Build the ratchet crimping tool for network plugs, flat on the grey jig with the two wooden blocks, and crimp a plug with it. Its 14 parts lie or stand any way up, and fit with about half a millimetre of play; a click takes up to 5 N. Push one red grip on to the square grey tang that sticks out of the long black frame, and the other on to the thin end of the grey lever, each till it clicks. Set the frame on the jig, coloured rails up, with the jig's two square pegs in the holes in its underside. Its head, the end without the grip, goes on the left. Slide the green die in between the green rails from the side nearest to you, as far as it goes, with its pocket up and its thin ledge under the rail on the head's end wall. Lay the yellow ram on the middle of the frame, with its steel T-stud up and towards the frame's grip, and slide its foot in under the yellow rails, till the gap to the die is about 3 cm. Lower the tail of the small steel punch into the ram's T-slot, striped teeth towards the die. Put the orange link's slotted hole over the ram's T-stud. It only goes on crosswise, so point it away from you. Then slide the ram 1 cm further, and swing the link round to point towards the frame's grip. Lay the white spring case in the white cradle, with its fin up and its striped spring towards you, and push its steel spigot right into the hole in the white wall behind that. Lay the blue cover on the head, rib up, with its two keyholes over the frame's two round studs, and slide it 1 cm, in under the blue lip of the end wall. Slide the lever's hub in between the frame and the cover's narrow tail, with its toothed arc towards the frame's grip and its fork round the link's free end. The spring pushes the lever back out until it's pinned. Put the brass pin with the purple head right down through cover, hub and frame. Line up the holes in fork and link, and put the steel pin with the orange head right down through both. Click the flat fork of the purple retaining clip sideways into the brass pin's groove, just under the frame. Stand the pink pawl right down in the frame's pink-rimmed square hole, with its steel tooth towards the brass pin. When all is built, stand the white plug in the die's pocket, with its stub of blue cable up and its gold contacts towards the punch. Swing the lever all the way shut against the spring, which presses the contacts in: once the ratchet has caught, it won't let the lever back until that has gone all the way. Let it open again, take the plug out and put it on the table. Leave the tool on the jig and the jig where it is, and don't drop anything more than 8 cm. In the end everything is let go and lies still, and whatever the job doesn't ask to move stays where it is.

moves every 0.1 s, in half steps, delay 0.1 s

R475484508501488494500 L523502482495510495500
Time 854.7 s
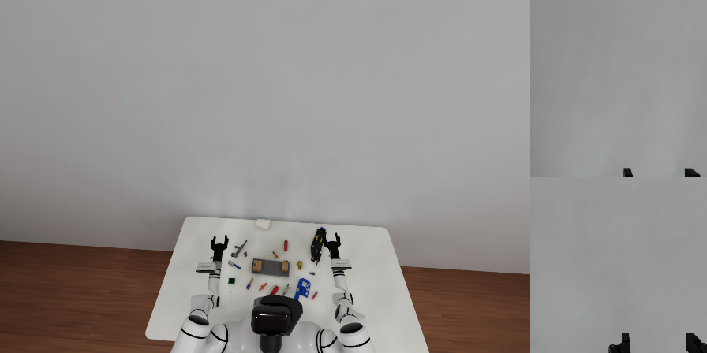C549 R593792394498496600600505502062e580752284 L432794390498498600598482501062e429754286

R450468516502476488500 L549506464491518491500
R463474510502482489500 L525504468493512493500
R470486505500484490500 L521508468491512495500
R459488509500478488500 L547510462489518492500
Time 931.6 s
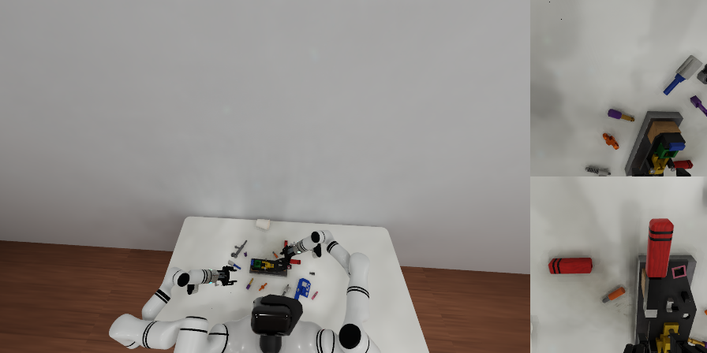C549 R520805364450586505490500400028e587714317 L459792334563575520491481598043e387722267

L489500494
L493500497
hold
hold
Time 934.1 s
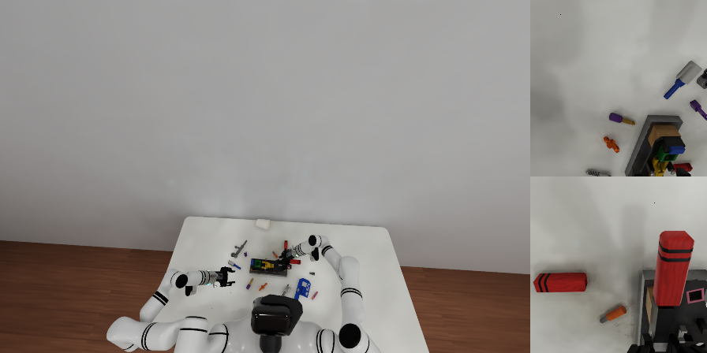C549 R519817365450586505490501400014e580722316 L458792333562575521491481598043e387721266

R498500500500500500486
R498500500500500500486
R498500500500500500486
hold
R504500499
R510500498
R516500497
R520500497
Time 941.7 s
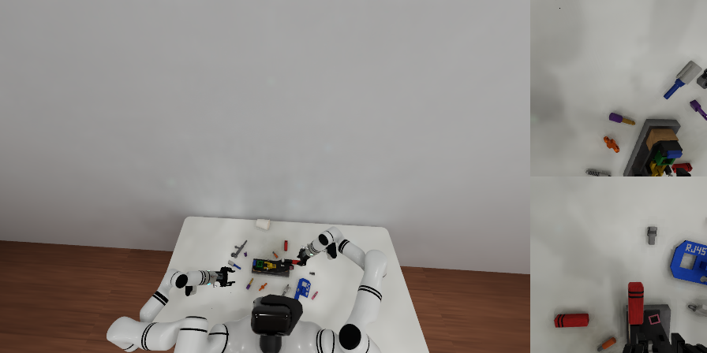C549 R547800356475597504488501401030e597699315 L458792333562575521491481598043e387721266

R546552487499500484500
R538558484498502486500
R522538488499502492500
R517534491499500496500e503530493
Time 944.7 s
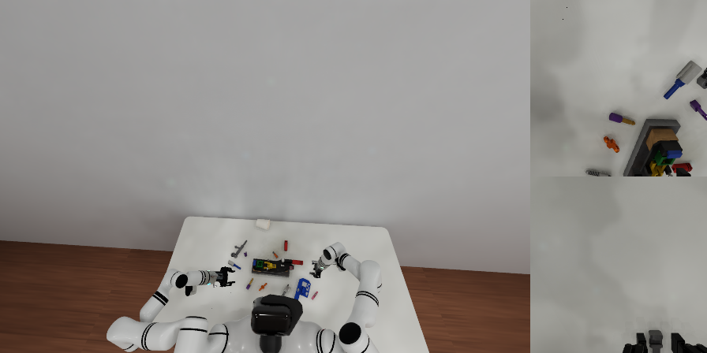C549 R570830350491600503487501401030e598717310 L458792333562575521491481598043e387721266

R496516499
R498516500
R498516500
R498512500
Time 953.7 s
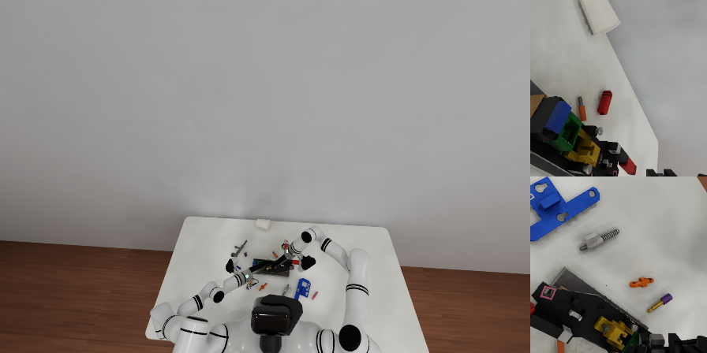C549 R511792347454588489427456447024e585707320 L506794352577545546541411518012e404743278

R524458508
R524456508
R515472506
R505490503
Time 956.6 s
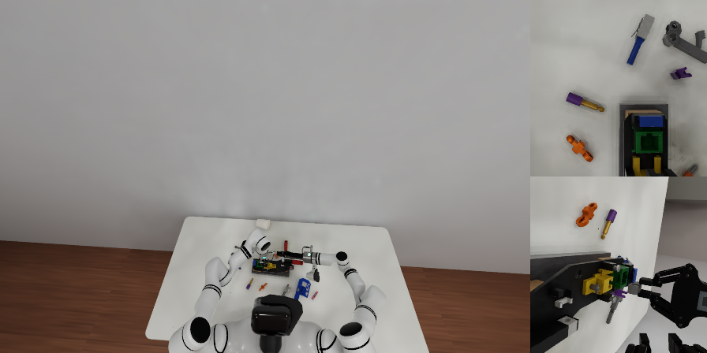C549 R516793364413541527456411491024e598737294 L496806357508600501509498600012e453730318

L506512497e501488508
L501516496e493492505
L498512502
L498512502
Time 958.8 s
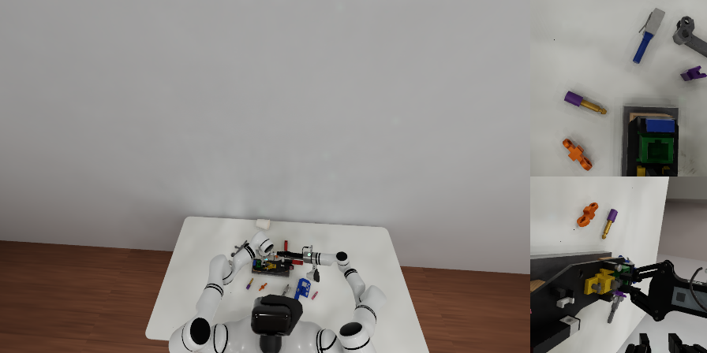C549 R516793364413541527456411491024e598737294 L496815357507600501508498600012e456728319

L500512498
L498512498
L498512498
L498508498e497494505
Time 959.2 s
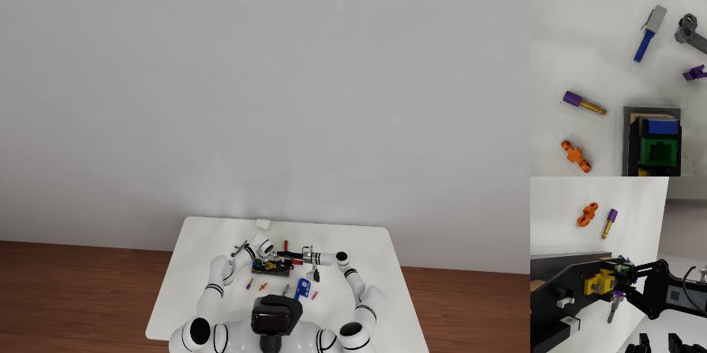C549 R516793364413541527456411491024e598737294 L496817357507600501508498600012e456728319

Le497492505
hold
hold
hold
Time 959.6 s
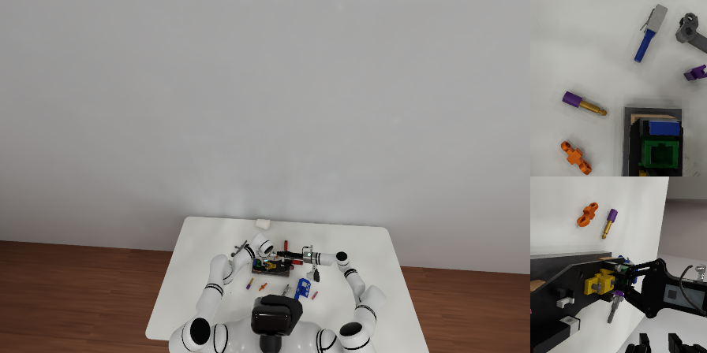C549 R516793364413541527456411491024e598737294 L496817357507600501508498600012e456728319

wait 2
L500500500500500500514
L500500500500500500508
L500488500500500500506
L500478502
L501462504
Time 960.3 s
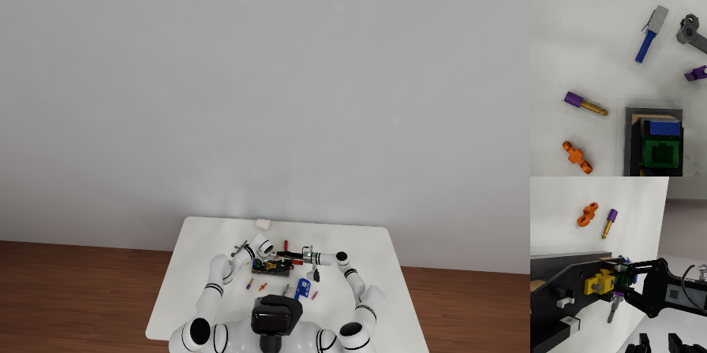C549 R516793364413541527456411491024e598737294 L496815357507600501508499600020e455727320

L501450504
L501466504
L499486504e493484509
Le497490507
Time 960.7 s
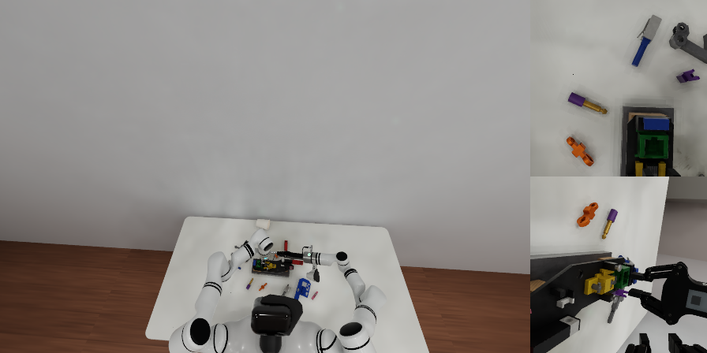C549 R516793364413541527456411491024e598737294 L496810357507600500508499600020e454725321

L503496506
L503498504
L503498504
hold
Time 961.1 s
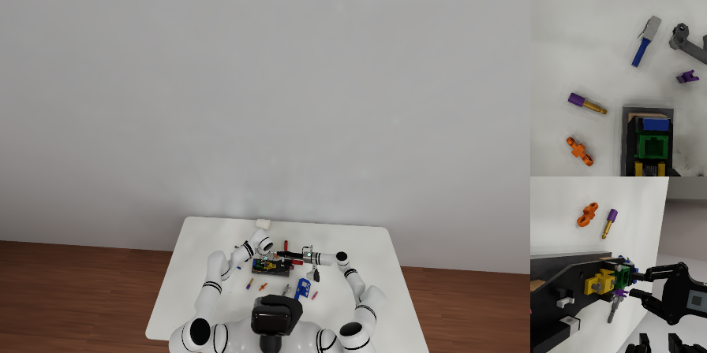C549 R516793364413541527456411491024e599736294 L496809357507600501508499600020e452724322

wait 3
R494506491489502492500 L473492494504500501500
R489512480479506483500 L446484490508500501500
R489506480481506481500 L423482490508498501500
R492506485483506480500 L420480491509496503500
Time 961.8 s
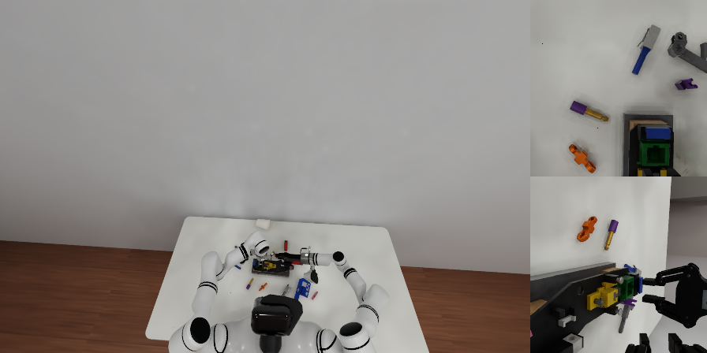C549 R514796360418552524448415505024e601733296 L489806355508600505509494599020e444725321

R494506491485504484500 L430484491507498503500
R493504491487504484500 L432484493506498501500
R492508487483508482500 L428482491508498501500
R490500487487506484500 L432484491507498503500
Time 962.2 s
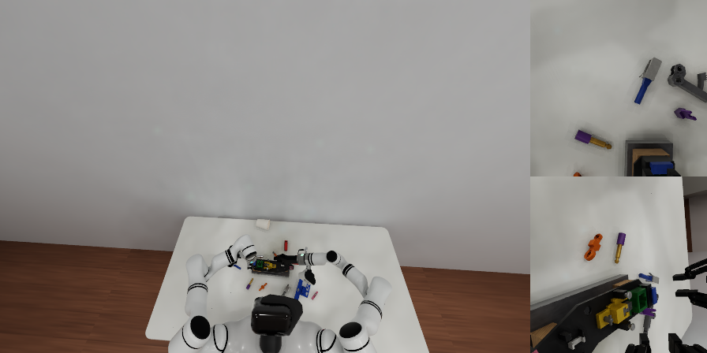C549 R512798356426564519439423521024e603725301 L476802353507599511508489599020e429726318

R491502491487506484500 L432482491507498503500
R490504487485506482500 L430480491508498501500
R488502490489504483500 L432482491508496501500
R486502490487506484500 L432482491509496503500
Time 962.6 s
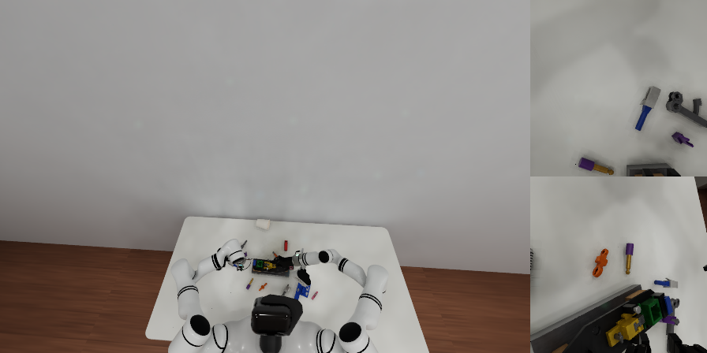C549 R510800353435574515432434532024e601716308 L464799351507599516508484598020e417725313

R485506484483512480500 L429480489509498503500e434478466
R486500490490506485500 L444486493506498501500e449480474
R484498490491504483500 L452490493504498501500
R489510480482514477500 L454488493504498501500
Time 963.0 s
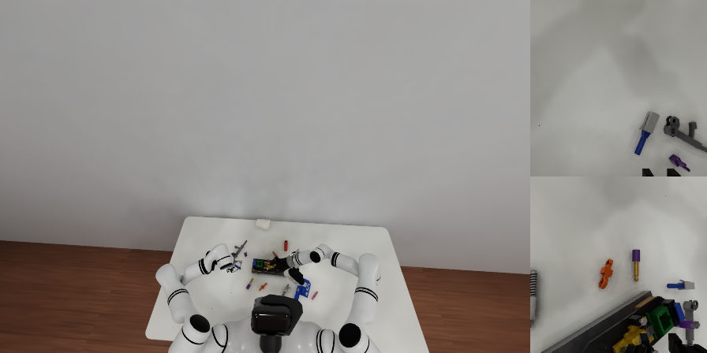C549 R509802350446583511429448547024e593707316 L454796349506598520507479598020e407723308

R476508474482512475500 L467492495
R474508474484512474500e427488528 L486496498
R478510475483512472500e428502520
R483516470483514472500
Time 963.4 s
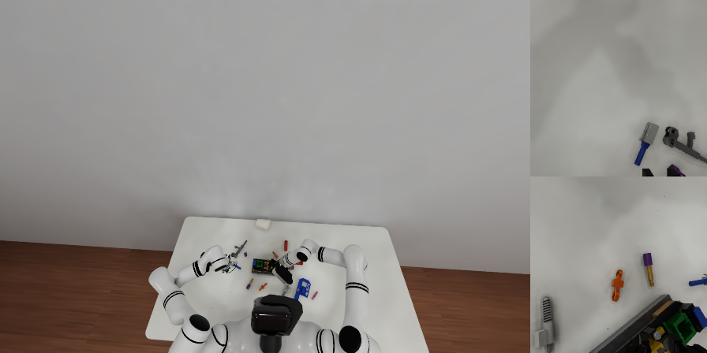C549 R506804345463593504427469561024e579701322 L450795348505598521507478597020e404722306

R483514470484514474500
R482510475486512476500
R487508480489510482500
R489508482494508485500e457520499
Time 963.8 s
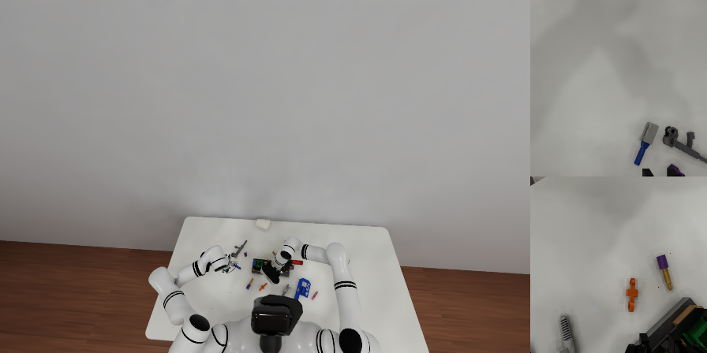C549 R503807341479598498430487570024e565702324 L450794348505598521507478597020e404722306

R494508485494508487500e465522495
R496510485494506487500
R496506490494506491500
R492504489495506493500
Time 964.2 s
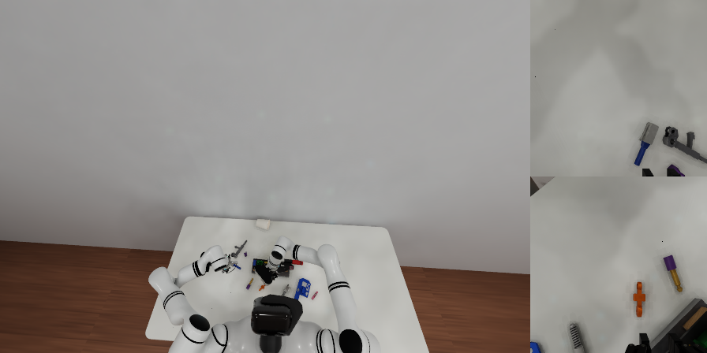C549 R502808338487599495433495574024e557704323 L449794348505598521507478597020e404722306

R494506487494508489500
R494504489496504490500
R495502493
hold
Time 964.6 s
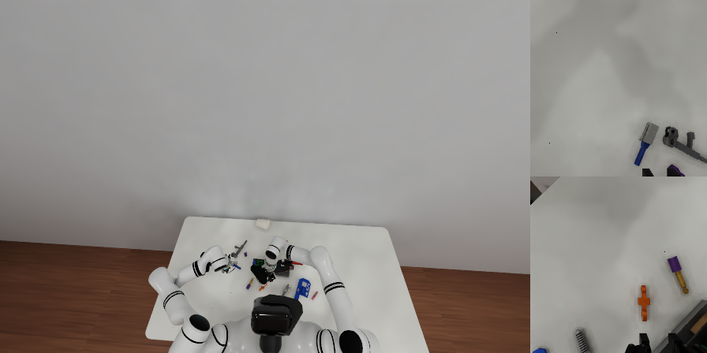C549 R501809337492599493436500576024e552705322 L449794348505598521507478597020e404722306

hold
hold
R499528496
R495556495
R494574491
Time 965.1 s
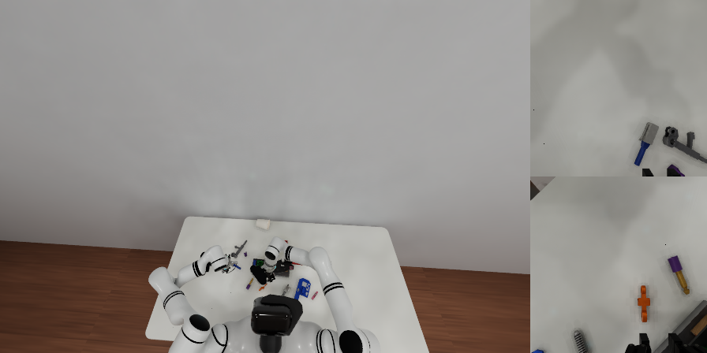C549 R501814337492599493436500577024e550708321 L449794348505598521507478597020e404722306

R494568489
R496550490
R495540493
R497536494
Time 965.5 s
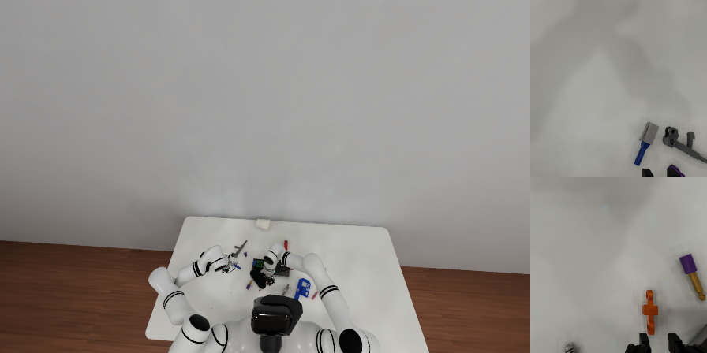C549 R500824336492599493436500576024e547716318 L449794348505598521507478597020e404722306

R497534492
R497528494e492528485
R497522496
R503518493
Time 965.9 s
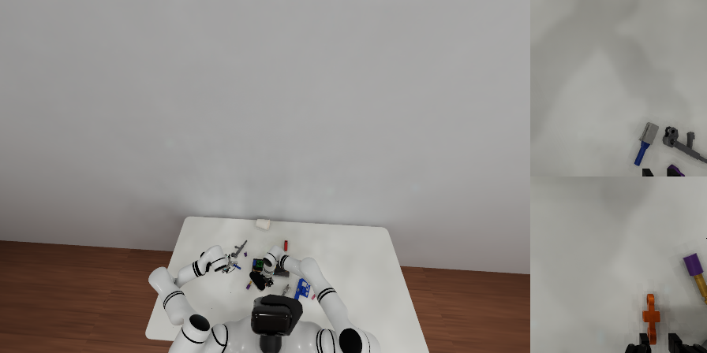C549 R499830336492599493436500576024e544720315 L449794348505598521507478597020e404722306

R501516496
R499516496
R497516496
R497512496498500500495
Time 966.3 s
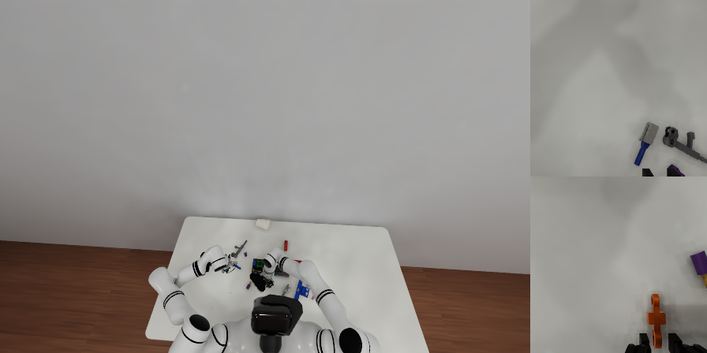C549 R499832335492599493435500576024e543722314 L449794348505598521507478597020e404722306

R498508498500502500495
R499504496500500500489
R498502498500498502491
R500502502500500500493
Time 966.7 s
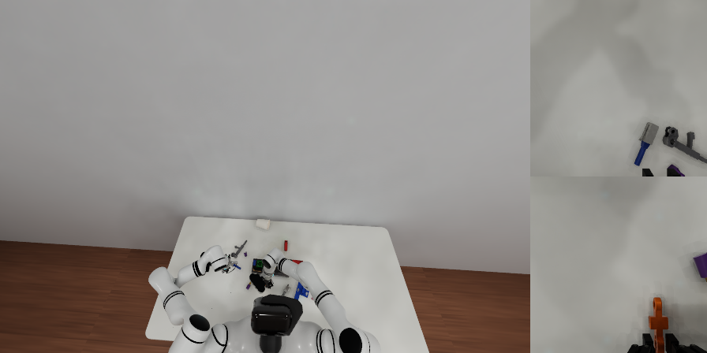C549 R499833335492599493436500576013e541723313 L449794348505598521507478597020e404722306

hold
R500500498500500500488
R500500498500500500489
R503500504500500500494
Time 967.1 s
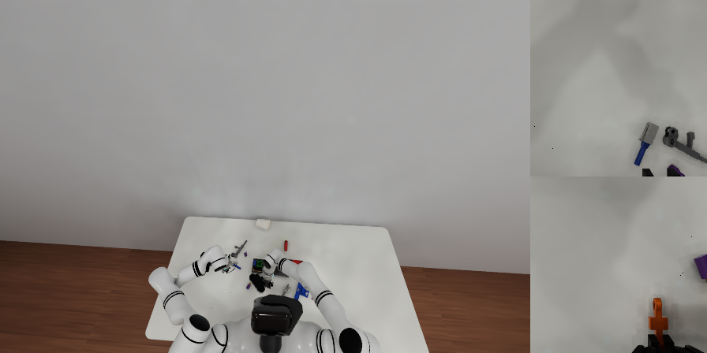C549 R499834334492599493436500576007e541723313 L449794348505598521507478597020e404722306

R503500504500500500493
R500500498500500500493
hold
hold
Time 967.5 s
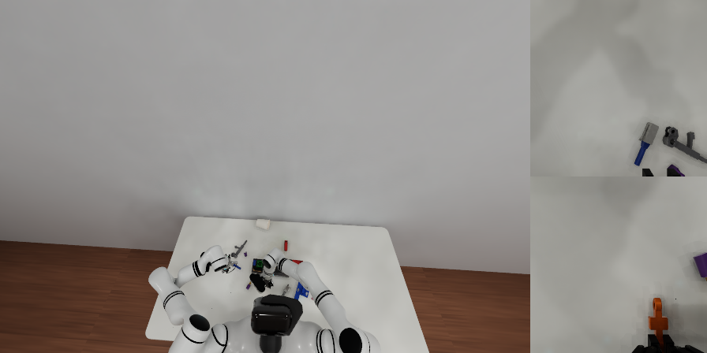C549 R499834335492599493435500576007e542723313 L449794348505598521507478597020e404722306

hold
hold
R500486502
R500472502
R503460504500506502493
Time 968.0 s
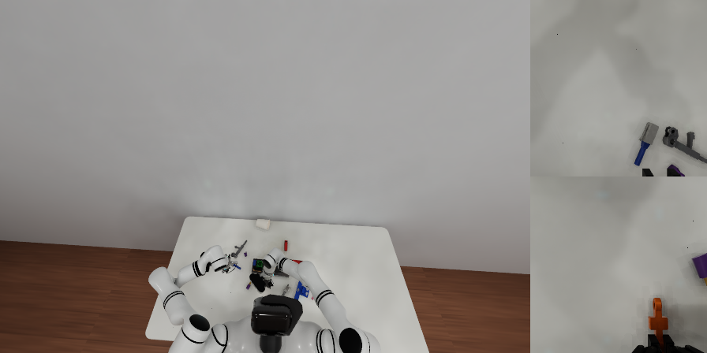C549 R499831334492599492436500577007e544721315 L449794348505598521507478597020e404722306

R505454507501512504493
R506464511502524510493
R508476511502532512493
R509482509500534514493
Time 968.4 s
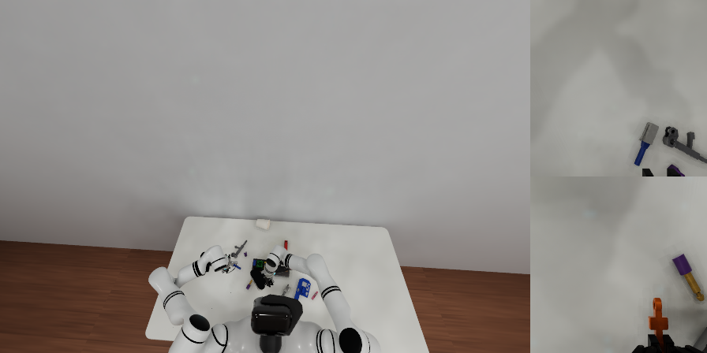C549 R499824336484599495453496588007e555717319 L449794348505598521507478597020e404722306

R507482509498534514493
R507484509496534515493e563506502
R507484507496534515493e560510497
R509486505494534515493
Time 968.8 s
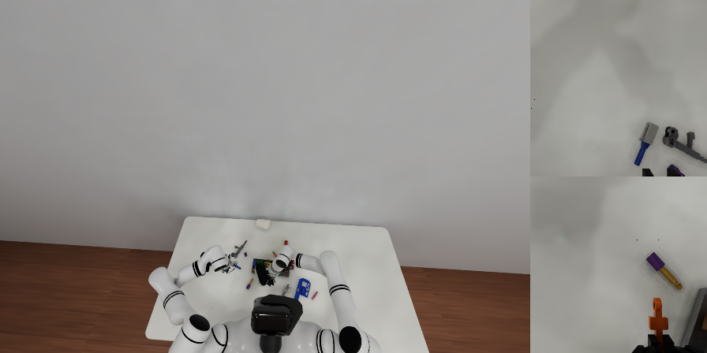C549 R500821337474597498474495596007e566716320 L449794348505598521507478597020e404722306

R507484507494534515493
R506482509494534515493
R505482507494532515493
R507484505492534515493 L517498495502514498500
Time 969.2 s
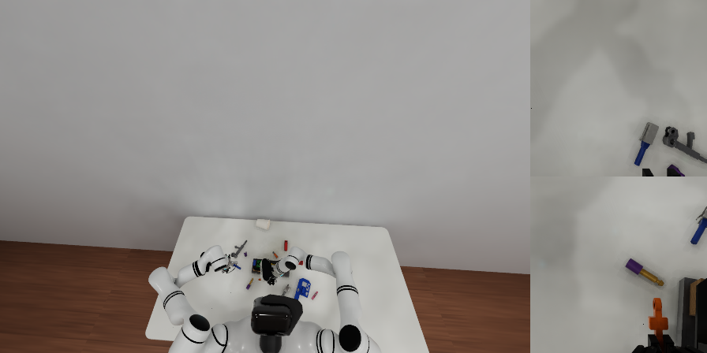C549 R501818338464593501498498600007e576717319 L449794348505598521507478597020e404722306

R507484505491534518493 L535496492502528498500
R507484507489532518493e549518478 L545494489502534498500
R507484507488532516493 L547492490504536497500
R509486503486532516493 L549492488504538497500
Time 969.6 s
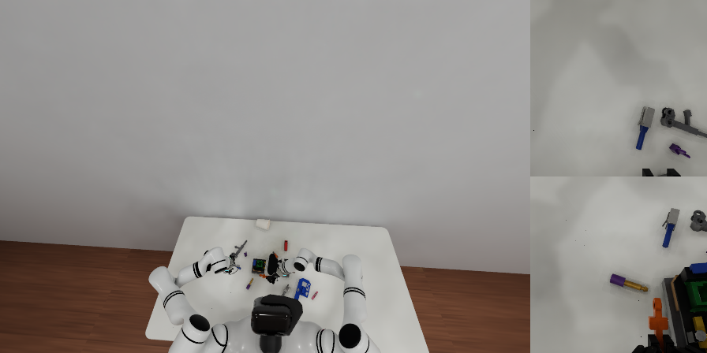C549 R502814340453588505522507597007e585719316 L457793347511597521528476593020e404721306

R505484503489530518493 L547492489504538499500
R507484505487532518493 L549492490506536499500
R507484503485530519493 L551492490506536497500
R507484505483532519493 L551492488506538497504
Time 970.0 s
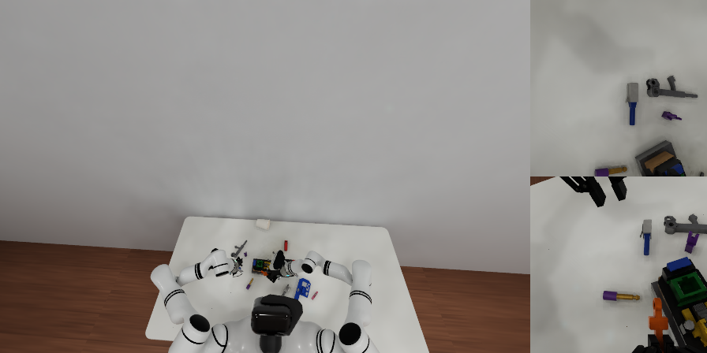C549 R502811341444582508541519589007e593722311 L467792344518596521552473581020e405720308

R507484505483532519493 L549492488506536497500
R505484503483530519493 L549492488508536497505
R505484503481528519493 L551494488508536497500
R505484503481528519493 L551494488508536497500
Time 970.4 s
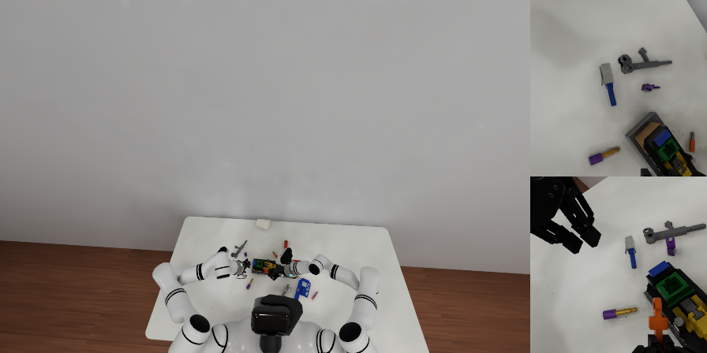C549 R503807342435575511555536576007e599725305 L476790342525595520570469564025e406720309

R507484505481528519493 L551492490510536496500
R507484503479526520493 L549492488510536496500
R505484503479526522493 L549492488510536498500
R507486503477526520493 L551492488512536498500
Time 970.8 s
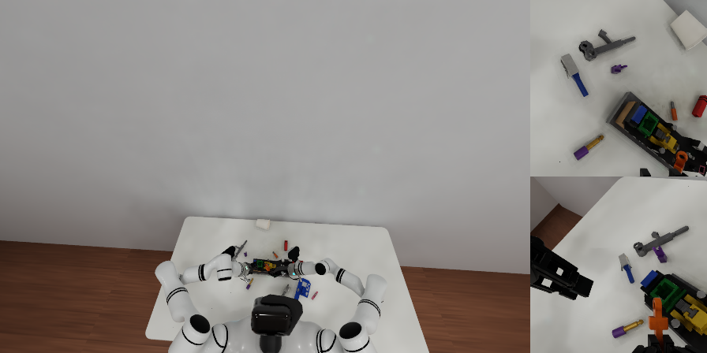C549 R504804344427567514561554558007e603728299 L486789340531593519584464541025e408720311

R504486499475524520493 L553490488512536496500
R502486502475524522493e504530463 L551490488512534496500e510490513
R502488500477522522493e502530463 L547492489512532496500
R501494496486512512493 L530494497508522499500
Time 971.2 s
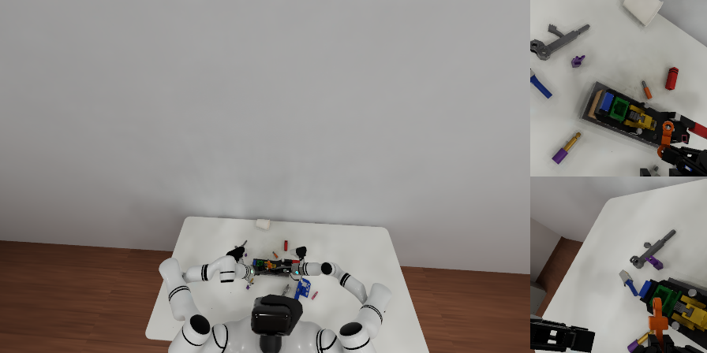C549 R505801345421558517560570538007e604733293 L496787337538591518590460516025e410719313

R502492498486512512493 L524496496506516499500
R500486502482514517493 L525496494508518499500
R502492500484512515493 L523496494506516497500
R500490498482512515493 L519496495504512497500
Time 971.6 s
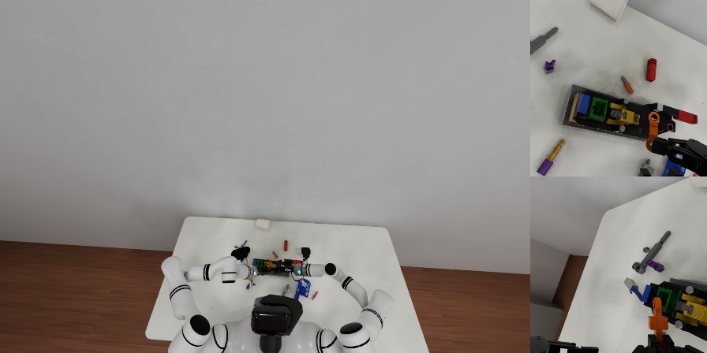C549 R506799345417553519556579525007e604736289 L500786336541590517591458503025e412718314

R498488500482512515493 L515498496504510499500
R500490500482512515493 L515498496506512499500
R500488500482512515493 L512500498504508499500
R500488500482512515493 L506500499
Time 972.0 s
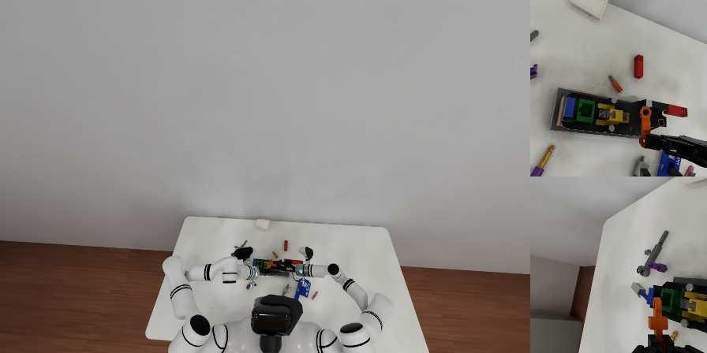C549 R506797346414547520549586511007e604738286 L502786336542589517591458496025e412718315

R500488500484510515493
R500490500486508512493
R498494500491504507493
R498496498
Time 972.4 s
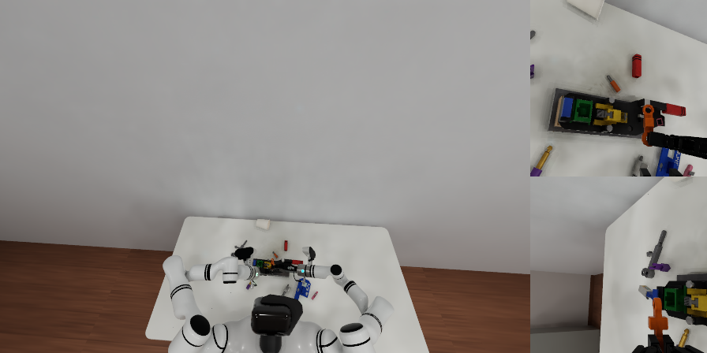C549 R507795346412542521543590500007e603739284 L503786336542589517591458496025e413718315

R496498499
R496498499
R498496498
R498496498
R498498498
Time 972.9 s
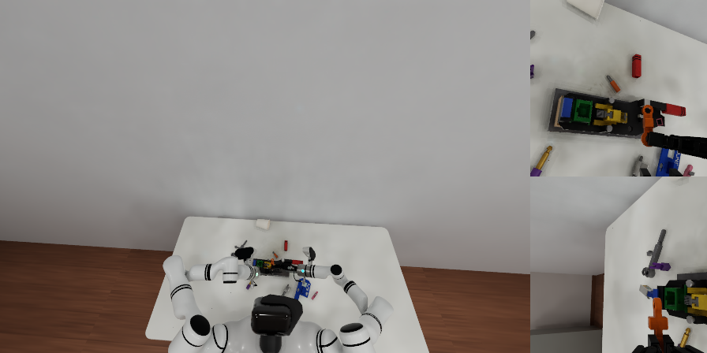C549 R507795346411541521542591500007e603740284 L503786336542589517591458496025e413718315

hold
hold
L503504530
L505506558
L504502552
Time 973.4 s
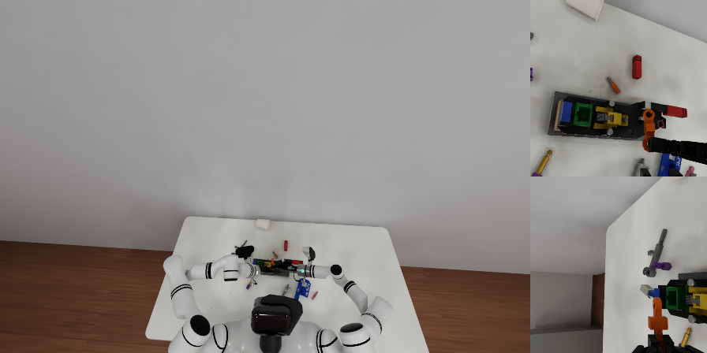C549 R507795346411541521542591500007e603740284 L503787341542589517591458496025e413717316

L505502542
L506506540
L509506541
L508502525
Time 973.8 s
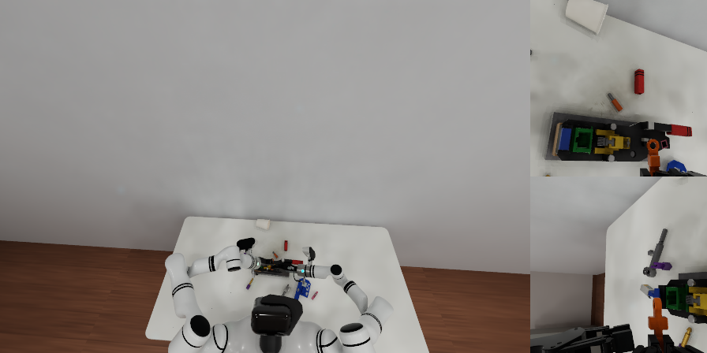C549 R507795346411541521542591500007e603740284 L504789350542589517591459496025e415717317

L508508513
L511512506
L511516504
L507510505
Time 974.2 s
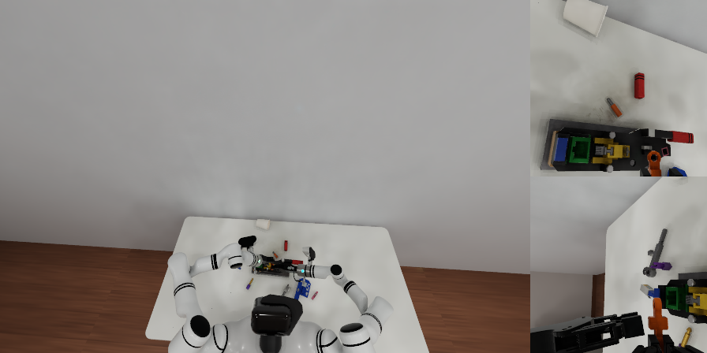C549 R507795346411541521542591500007e603740284 L505791352542589517591458496025e417718318

L507508503
L507510503
L507512503
L505508503
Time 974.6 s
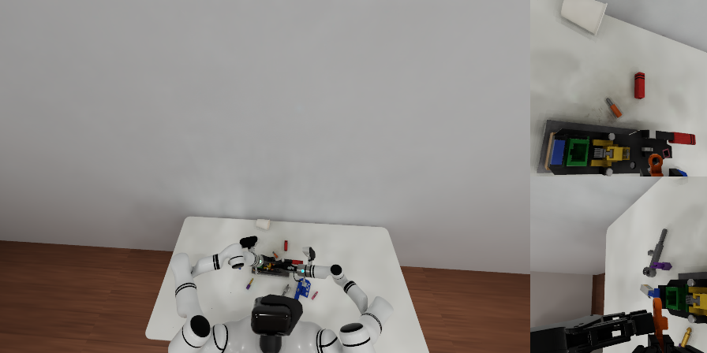C549 R507795346411541521542591500007e603740284 L506793352542589517591458496025e418719318

L504504501
L502504500
L502502500500500500492
L500500502498498500492
